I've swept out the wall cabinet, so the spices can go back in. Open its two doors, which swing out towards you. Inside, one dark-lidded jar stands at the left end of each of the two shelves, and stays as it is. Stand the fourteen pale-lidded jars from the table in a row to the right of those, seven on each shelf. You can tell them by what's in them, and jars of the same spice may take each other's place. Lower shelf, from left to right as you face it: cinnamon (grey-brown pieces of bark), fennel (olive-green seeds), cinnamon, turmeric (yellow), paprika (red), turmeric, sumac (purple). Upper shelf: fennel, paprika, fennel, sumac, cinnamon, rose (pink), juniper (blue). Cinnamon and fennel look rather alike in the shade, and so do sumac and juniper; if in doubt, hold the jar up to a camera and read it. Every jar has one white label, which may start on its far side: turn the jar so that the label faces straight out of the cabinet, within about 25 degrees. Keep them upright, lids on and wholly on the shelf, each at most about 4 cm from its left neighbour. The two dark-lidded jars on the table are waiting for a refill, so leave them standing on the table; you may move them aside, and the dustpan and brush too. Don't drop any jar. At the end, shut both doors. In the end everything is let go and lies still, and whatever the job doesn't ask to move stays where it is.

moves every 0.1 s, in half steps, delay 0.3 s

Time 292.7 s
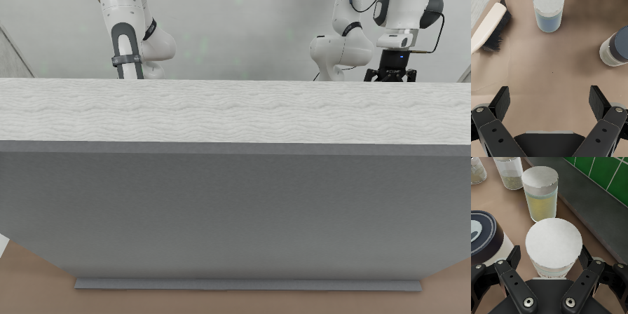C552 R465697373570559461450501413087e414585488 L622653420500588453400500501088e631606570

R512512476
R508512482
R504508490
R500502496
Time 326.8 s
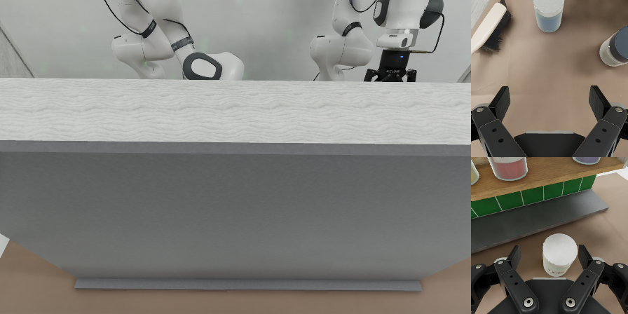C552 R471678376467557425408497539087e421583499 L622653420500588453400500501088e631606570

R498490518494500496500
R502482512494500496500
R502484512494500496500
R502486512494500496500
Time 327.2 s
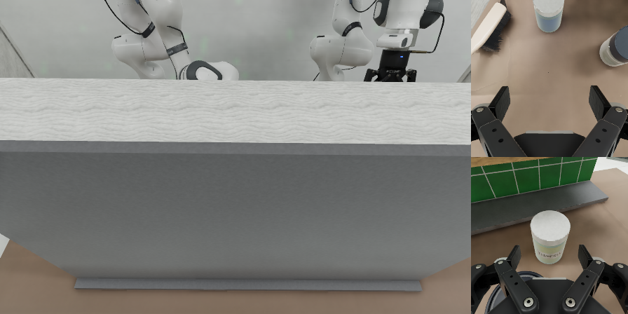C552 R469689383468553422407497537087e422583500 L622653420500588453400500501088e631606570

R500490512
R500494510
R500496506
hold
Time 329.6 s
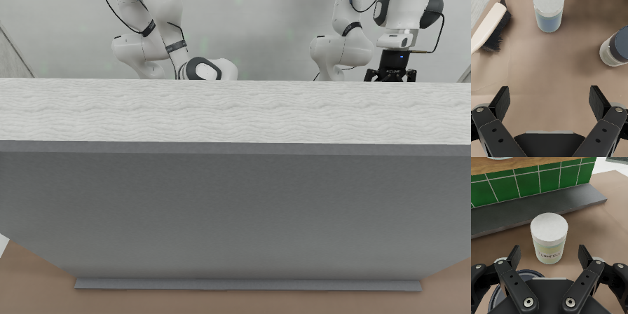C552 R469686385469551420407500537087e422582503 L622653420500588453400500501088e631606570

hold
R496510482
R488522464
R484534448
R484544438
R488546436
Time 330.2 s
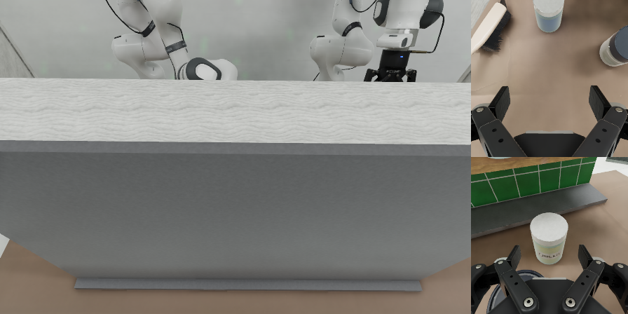C552 R469687384469551420407500536087e422582502 L622653420500588453400500501088e631606570

R492544436
R496536444
R496528452
R494522458
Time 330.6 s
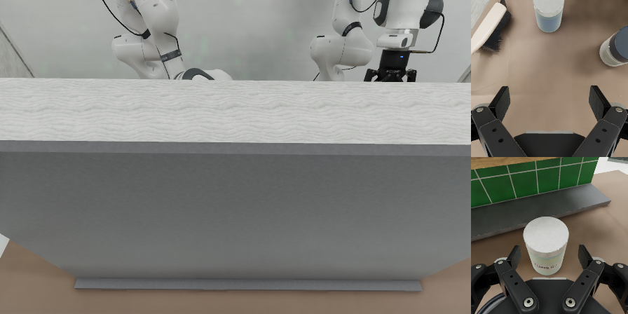C552 R465692376468551420407500537087e421584494 L622653420500588453400500501088e631606570

R492518464
R496510474
R502504484
R506498490
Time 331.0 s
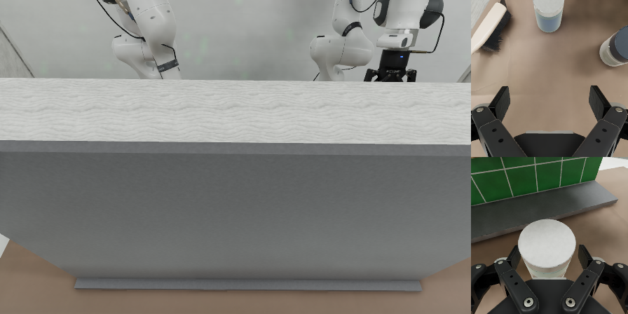C552 R462697370468551420407500537087e421587486 L622653420500588453400500501088e631606570

R508494494
R508494496
R506496496
R506498498
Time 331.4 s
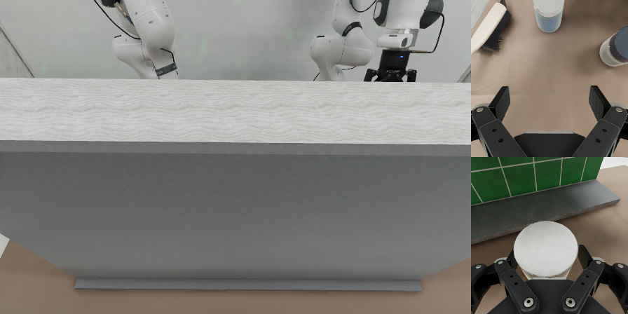C552 R461699368468552421407500537087e421588484 L622653420500588453400500501088e631606570

R504500500
hold
hold
hold
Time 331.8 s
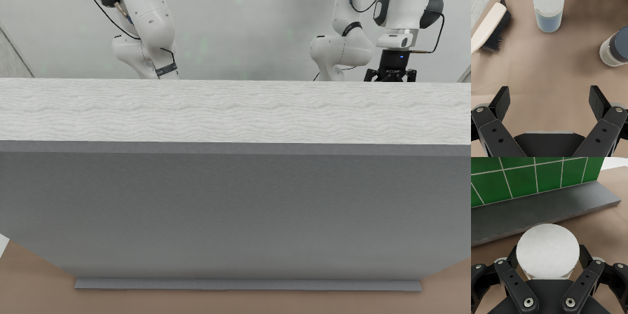C552 R462698367469552420407500537087e421588484 L622653420500588453400500501088e631606570

hold
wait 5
R498498500500500500460
R498498500500500500460
R498498500500500500460
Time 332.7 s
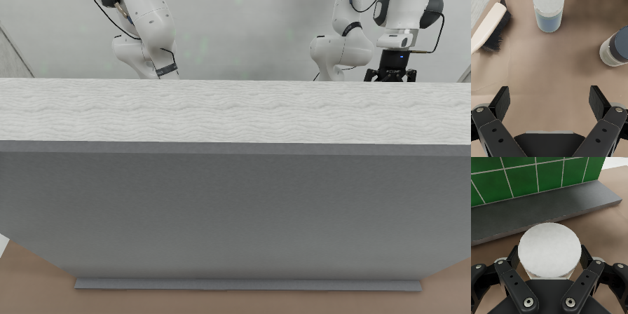C552 R462698367469552420407500537087e421588484 L622653420500588453400500501088e631606570

R498498500500500500460
R498498500500500500460
R500498500500500500460
hold
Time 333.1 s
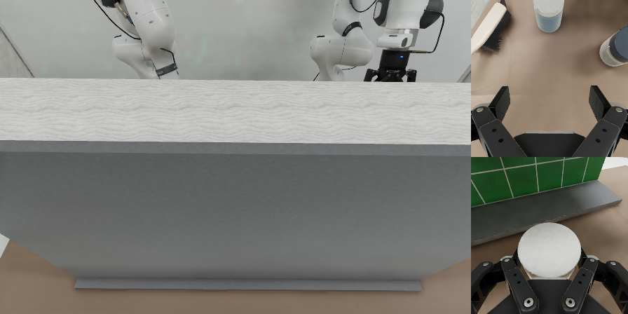C552 R462698367469552420407500537077e421588484 L622653420500588453400500501088e631606570

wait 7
R498474500
R498448498
R490412490500494502490
R480382484500490502490
R462356472500482500490
R446344464500476500490
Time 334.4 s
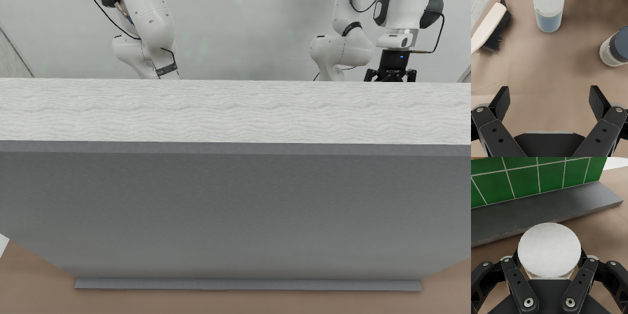C552 R463697366470552420407501536077e421587485 L622653420500588453400500501088e631606570

R434340456500470500490
R432340452498468500490
R440350454498470500490
R448360454498472500490
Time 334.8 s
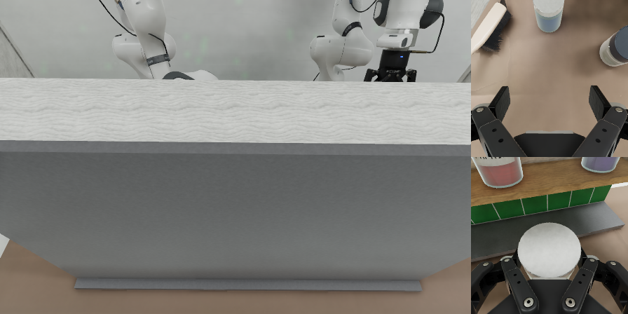C552 R459677359481552417402500522077e417584494 L622653420500588453400500501088e631606570

R464386462500476500490
R474404468500480498490
R486438482498488498490
R494460494498494498490
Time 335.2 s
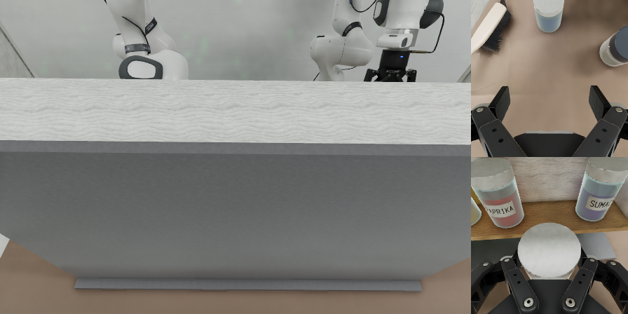C552 R451659352493552415400499508077e414582499 L622653420500588453400500501088e631606570

R498476502
R500480504
R498480504
R498480504
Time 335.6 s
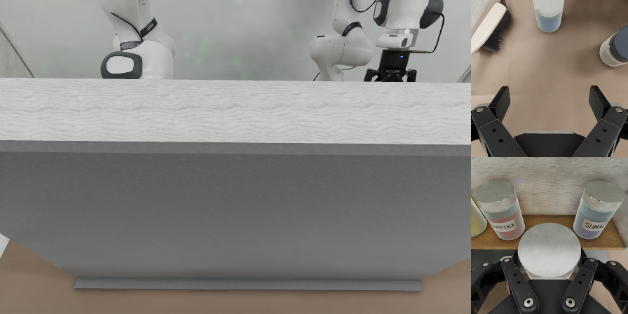C552 R448651348499552415400499500077e413582500 L622653420500588453400500501088e631606570

R496482504
R496486504
R496490506
R498498506
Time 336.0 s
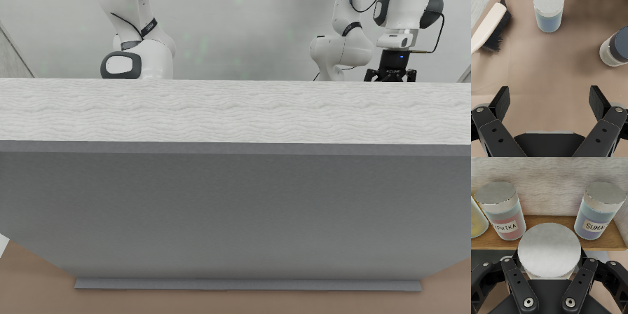C552 R449651348500552415400500500077e413582500 L622653420500588453400500501088e631606570

R500502506
R500506506
R500508506
R498506504
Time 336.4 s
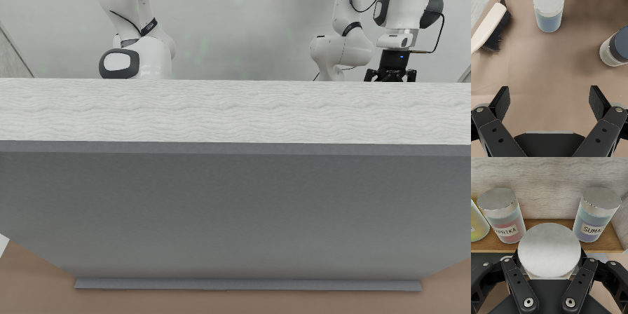C552 R448648348500551414400500500077e413582501 L622653420500588453400500501088e631606570

R498504504
hold
hold
hold
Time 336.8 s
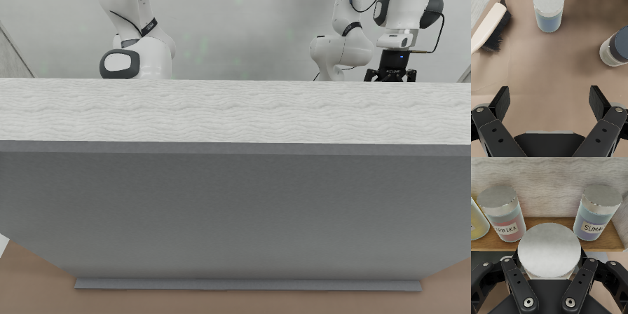C552 R448649349500552414400500500077e413582501 L622653420500588453400500501088e631606570

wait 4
R500502476
R500502454
R501502428
R503504404
R505510386
R507516376
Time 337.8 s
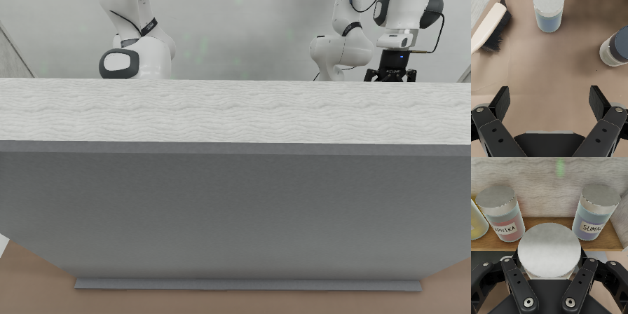C552 R447648348499551414400500501077e413582499 L622653420500588453400500501088e631606570

R509518374
R509516374
R509514378
R511512384
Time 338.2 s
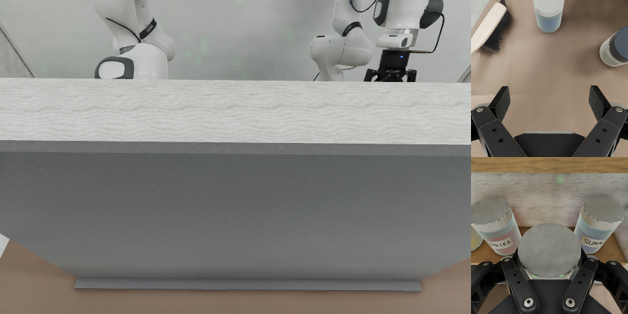C552 R447648338499552414400500501077e412584492 L622653420500588453400500501088e631606570

R511514410
R514518436
R512520456
R510518468
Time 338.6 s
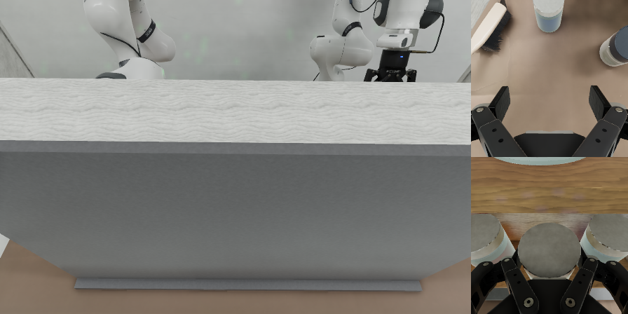C552 R446649325500552414400500500077e411588481 L622653420500588453400500501088e631606570

R508514474
R506510474
R504510474
R504510474
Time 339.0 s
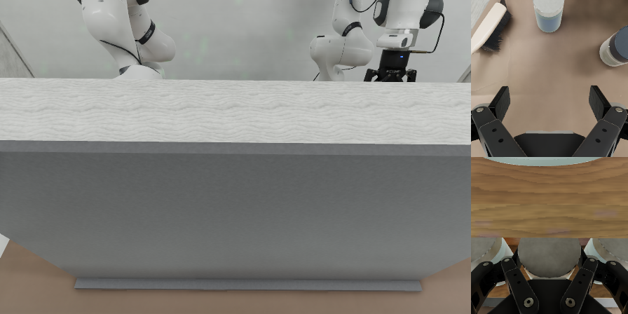C552 R447651322500552415400500500077e411590477 L622653420500588453400500501088e631606570

R504510474
R504508476
R506506480
R504504488
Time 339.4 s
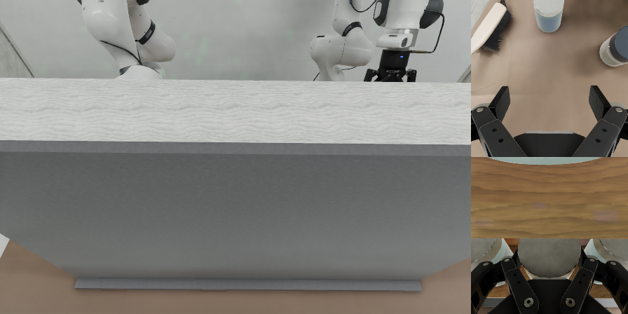C552 R447651321500552415400500500077e411590476 L622653420500588453400500501088e631606570

R502500494
hold
R500500506
R500500506
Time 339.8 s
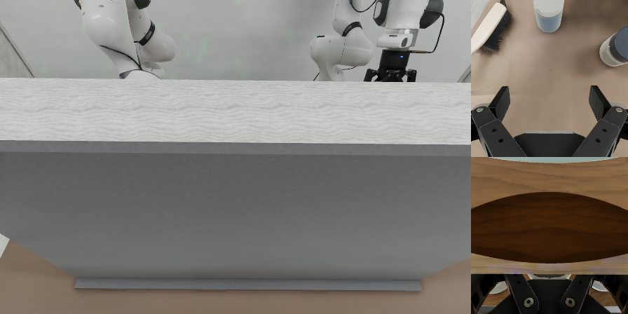C552 R448652318500552414400500500077e411592473 L622653420500588453400500501088e631606570

R500500506
R498500506
R498500506
R496500506
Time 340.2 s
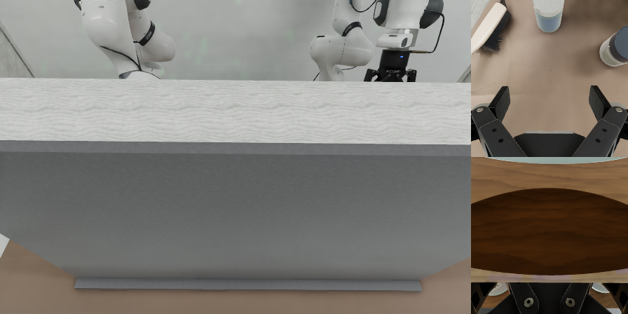C552 R448652318500552414400500500077e411592473 L622653420500588453400500501088e631606570

R496500506
R496500506
R496500506
R496500506
R496500506
R498500506
R498500506
R498500506
R498500506
R500500504
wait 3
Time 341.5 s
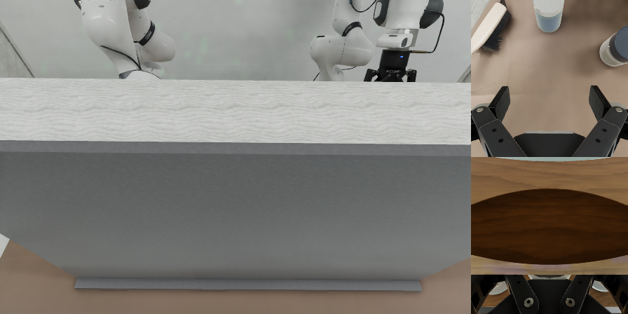C552 R448652318500552414400500501077e411592473 L622653420500588453400500501088e631606570

hold
hold
R500500498500500500514
R500500498500500500510
R500500498500500500510
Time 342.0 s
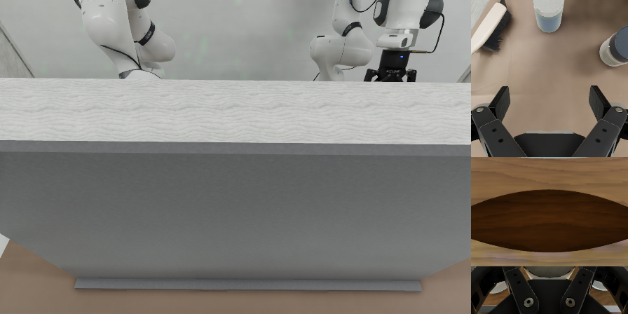C552 R448652318499552414400500501077e411592474 L622653420500588453400500501088e631606570

R500500498500500500508
hold
R500506498
R500508498
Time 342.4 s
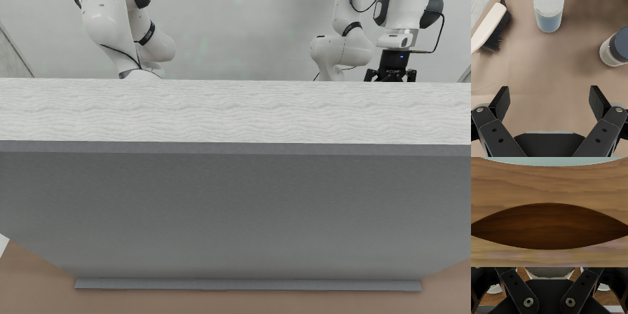C552 R448651319499551414400500501087e411592474 L622653420500588453400500501088e631606570

R500508498
R500508498
R500508498
R500506498
R500506498
R502504498
R502504498 L476506502502500500500
L452510504506502500500
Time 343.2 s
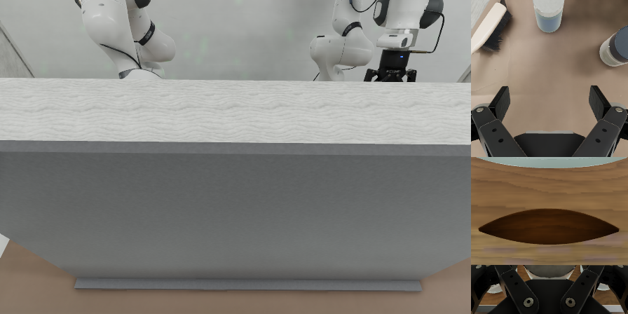C552 R448652319499552414400500501087e411591474 L622653420500588453400500501088e631606570

R500496506 L408520507510504500500
R500488514 L374526509514504502500
R500482526 L350534511518504502500
R500474536 L340538513522502500500
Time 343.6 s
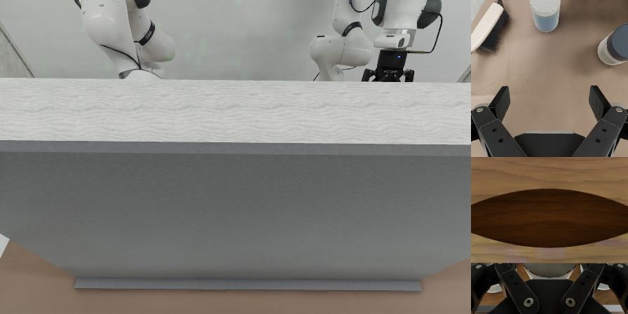C552 R448652319499552414400500501087e411592474 L619654420499589453400501503088e631605569

R498468548 L338538511524502500500
R496464556 L340536509524502498500
R497456576 L340532507524504498500
R497448592 L338530505526504498500
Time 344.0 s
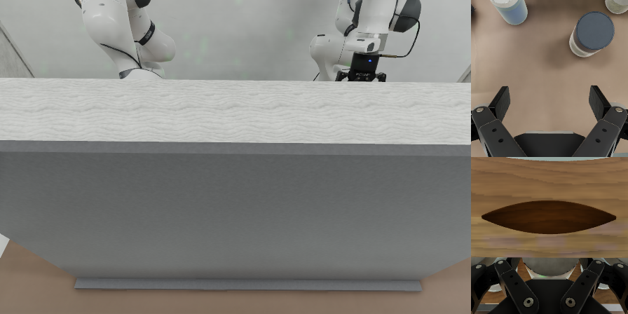C552 R448651320499552414400500500087e411591475 L597658422497591458400500507088e631602564

R489446616504500498500 L336532507526502498500
R479446636506500500500 L334532507526502498500
R455464652512500500500 L332534511526500496500
R437484662516500500500 L332534513526500496500
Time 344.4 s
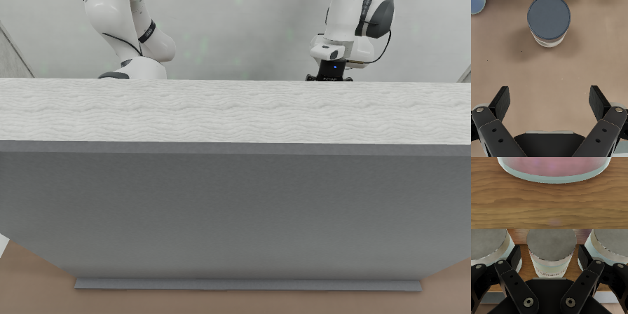C552 R449646326499551414400500501087e411587483 L573663424496594467401500511088e629594554

R417502669520498502500 L332534517524498496500
R407512673522498500500 L330534521524498496500
R405514675524498498500 L332534527524496498500
R407516677526500498500 L332534531524494498500
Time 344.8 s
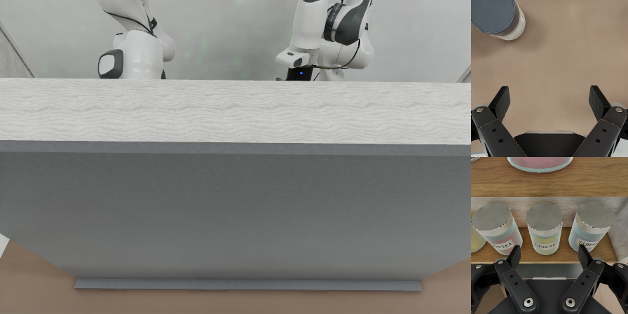C552 R444642344499558418400500501087e412582501 L549668427496597475401500514088e621586539

R413516677526500496500 L332534535524492498500
R415516675526498496500 L334534541524490496500
R419518673526496494500 L334534547522488496500
R421518671524496492500 L336534551520486496500
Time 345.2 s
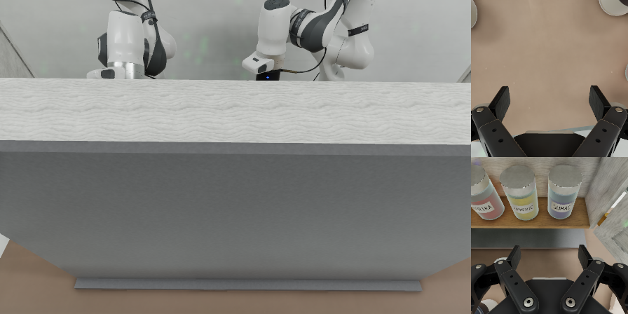C552 R427646368497569428400498502087e407581524 L522674432497599484401500515088e609582522

R425518669524494492500 L342536555518482496500
R429520668524494490500 L348536557516480494500
R435518662522494490500 L358534563514478494500
R439518654520492490500 L364534565512476494500
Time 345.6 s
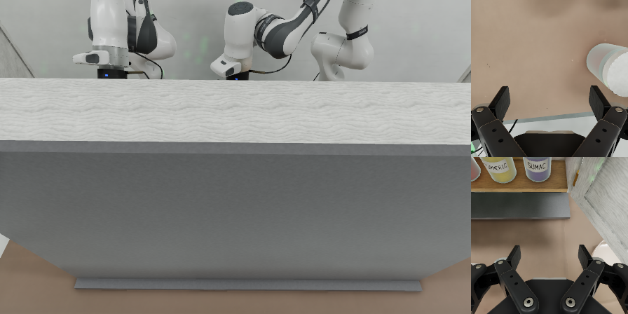C552 R414649387495578438400496503087e400586542 L500678440497600492401498511088e600582510

R453514630516492490500 L388528559508476494500
R463512608512492490500 L410524549506478494500
R484506570506492490500 L446514524504484494500
R500504540502494490500 L474508506502490494500
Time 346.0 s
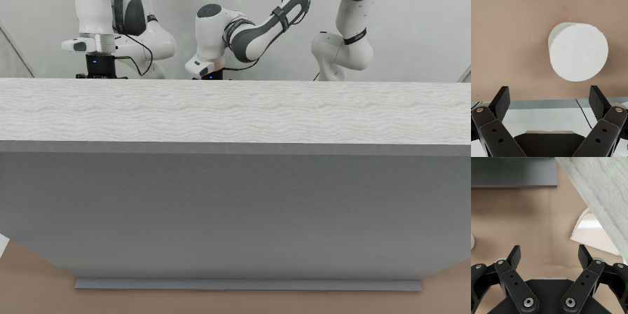C552 R400653412494587451400496504087e395596561 L477683453497600499400497500088e588587498

R510502520498494490500 L492502492500494494500
R514502512498494490500 L502500488498494494500
R514500510498494490500 L504500490498494494500
R512500510498494490500 L504502490498494494500
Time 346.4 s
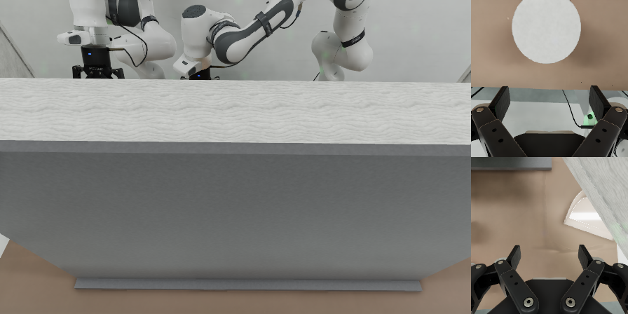C552 R396653419495589454400496503087e394602568 L470685458497600501400497495088e583589494

R508498508498494492500 L502502492498496494500
R504498508496496494500 L498504494
R504498506 L496504498
R504498504 L494504502
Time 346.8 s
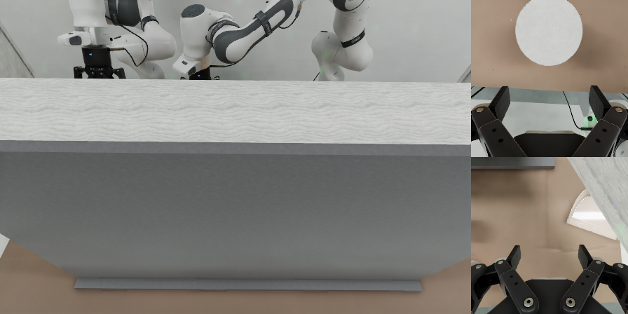C552 R398654420498589454400498502087e394602569 L471684457499600500400499494088e583590493

L496502504
L498500504
R500500496
R500500494 L502498502
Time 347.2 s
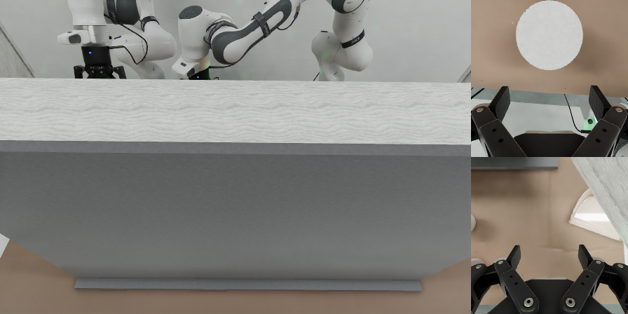C552 R398653421500588453400501501087e393604571 L471685456500600500400500493088e582590492

R500500494 L504498500
R500500494 L504498500
R500500494 L504498500
R500500494 L504498500
R500502496 L504498500
R500502496 L504498500
R500502496 L504498500
R500502496 L504498500
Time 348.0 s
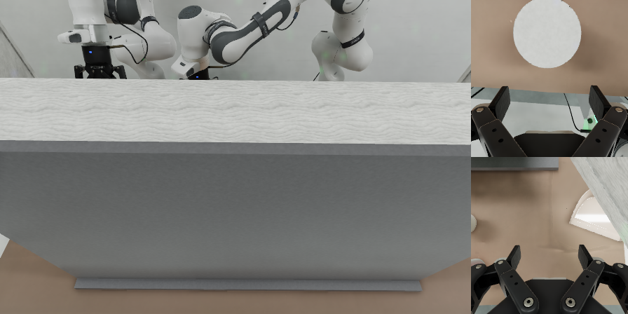C552 R398653421500588452400501500087e393604571 L470685457500600500400500493088e581591492

R500502496 L504498500
R500502496 L504498500
L504498500
L504498500
L504498500
hold
R498496500
R498496500
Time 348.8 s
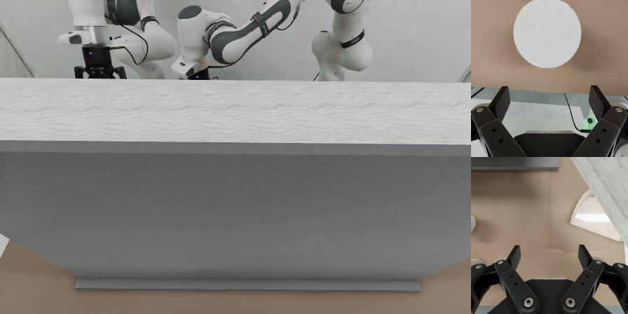C552 R398654420500588453400501500087e393604571 L470685457500600500400500493088e581591492

R498496500
R498496500
R498496500
hold
hold
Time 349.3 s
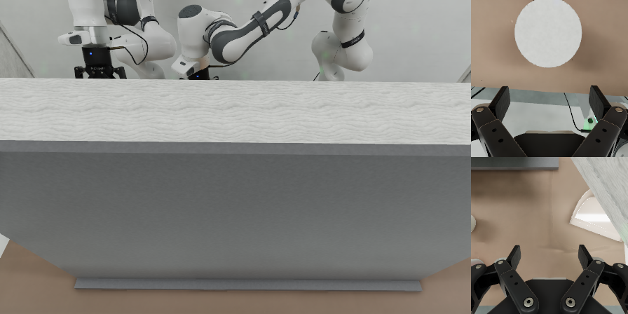C552 R398654420500588453400501500087e393604571 L470685457501600500400501493088e582590492

hold
hold
hold
hold
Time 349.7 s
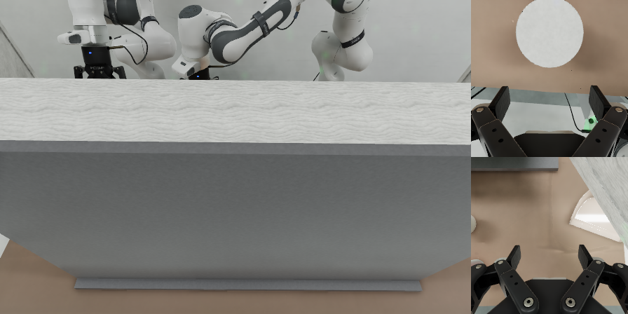C552 R398653420500588452400501501087e393604571 L471685457501600500400501493088e582590492

hold
L498522494
L498544490
L498564480
L494576474
L488570462
L484562452
L482548448
L480538448
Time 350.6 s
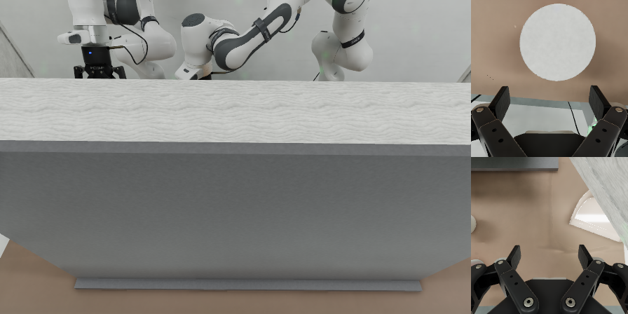C552 R398653420500588452400501501087e393604571 L473691454501600499400501492088e582591491

L480530452502504504500
L482526452502506502500
L482522464502506502500
L482520474502506502500
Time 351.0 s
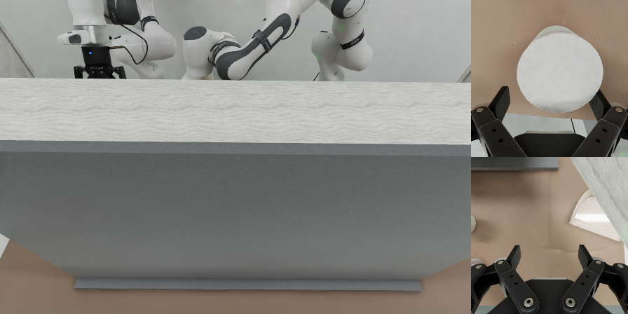C552 R398653420500588453400500501087e393604571 L474697448501600499400501490088e580593488

L480516484502506502500
L478516488502506502500
L478514490502506502500
L478514490502506502500
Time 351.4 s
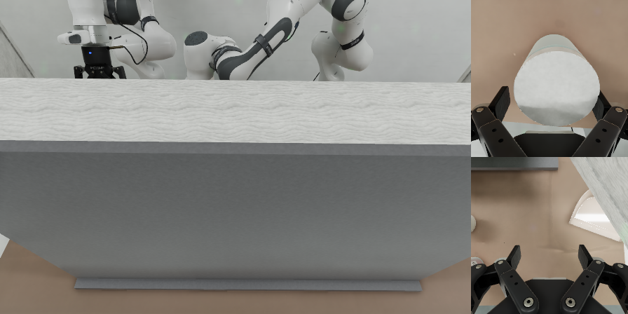C552 R398653420500588453400500501087e393604571 L474698444501600499400500490088e580593486

L480514490
L482510492
L488506496
L494500500
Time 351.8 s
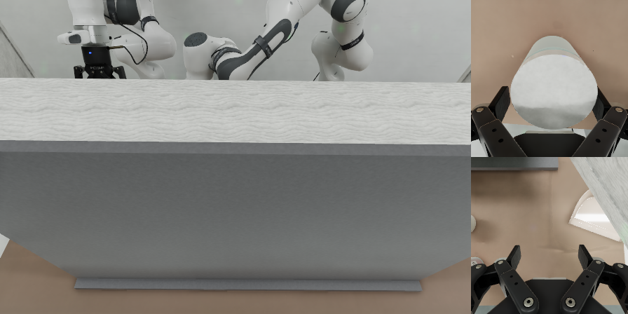C552 R398653420500588453400500501087e393604571 L473700444500600500400500492088e579594485

L498496502
L502494504
L502494506
L502494506
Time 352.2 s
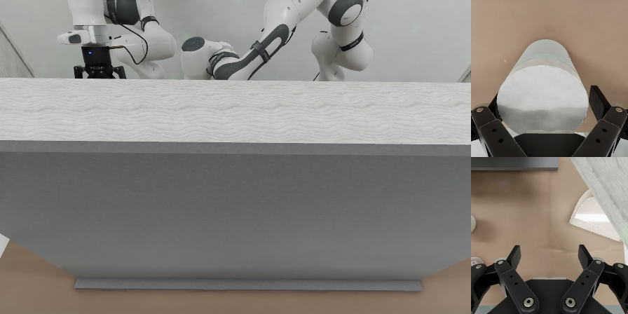C552 R398653420500588453400500501087e393604571 L471701442500600501400500493088e578596483

L504494504
L504494504
L506496502
L506496502
L506496502
L506496502
L506496502
L506498502
L506502502
